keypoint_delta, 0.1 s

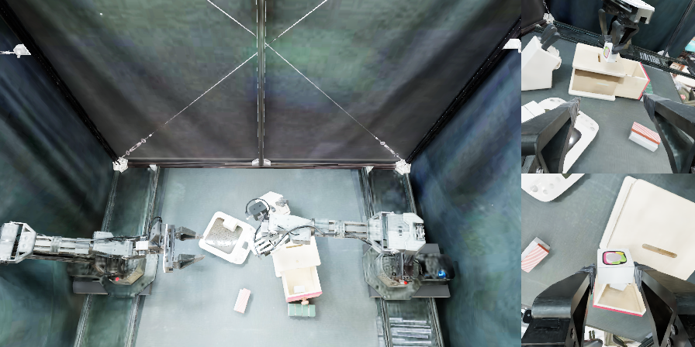R 44 1071 274, 3 100 -1, 86 -2 51, 36. L -186 1042 265, 99 14 8, 12 -31 -94, 62. Camera 1252, 0 89 45, 100 0 0

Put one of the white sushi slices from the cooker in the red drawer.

R559500446503500517494501481 L500500500500500500500500500
